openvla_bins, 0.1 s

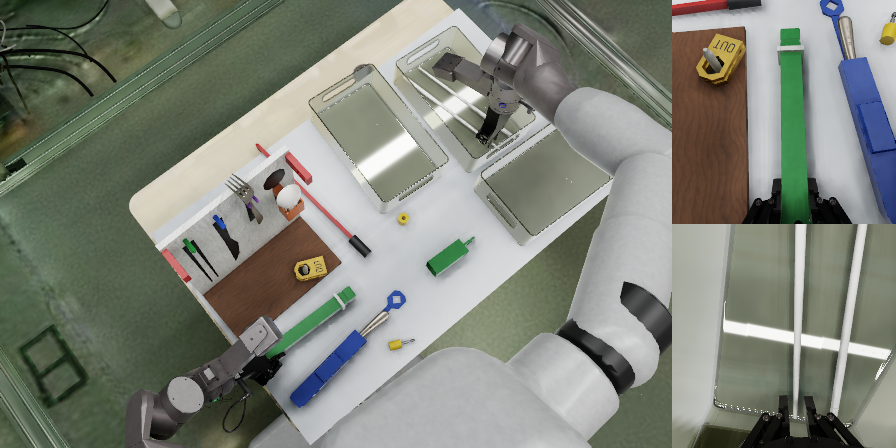R 308 -170 1300, 8 37 92, 67 -71 23, 14. L -112 228 1174, 52 -13 84, 60 76 -25, 23. Camera 1206, 0 -31 -95

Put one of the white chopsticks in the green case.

129 129 130 126 127 128 47 128 128 128 128 128 128 0
